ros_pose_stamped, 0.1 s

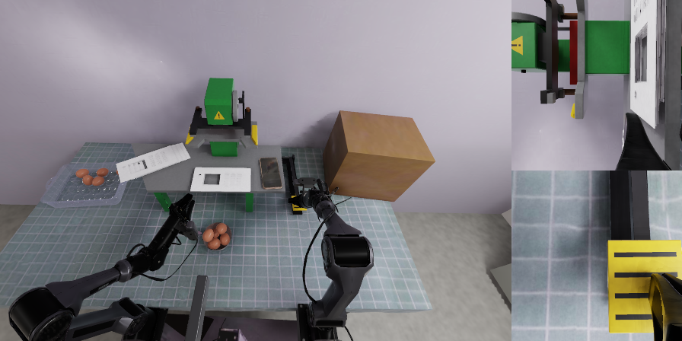R 416 -288 86, 47 1 -88, 2 -100 -1, 0. L 334 151 218, 93 -36 2, 2 0 -100, 33. Camera -69 -65 893, 63 -2 -78, 0 -100 3
right_pose: {position: {x: 0.4162, y: -0.2877, z: 0.0856}, orientation: {x: -0.970, y: -0.007, z: -0.243, w: 0.005}}
right_gripper: {position: 0.0000}
left_pose: {position: {x: 0.3344, y: 0.1512, z: 0.2179}, orientation: {x: -0.395, y: 0.577, z: -0.588, w: 0.406}}
left_gripper: {position: 0.0332}

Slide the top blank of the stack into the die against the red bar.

right_pose: {position: {x: 0.4162, y: -0.2876, z: 0.0854}, orientation: {x: -0.970, y: -0.007, z: -0.243, w: 0.005}}
left_pose: {position: {x: 0.3311, y: 0.2328, z: 0.2112}, orientation: {x: -0.437, y: 0.554, z: -0.552, w: 0.444}}
left_gripper: {position: 0.0335}
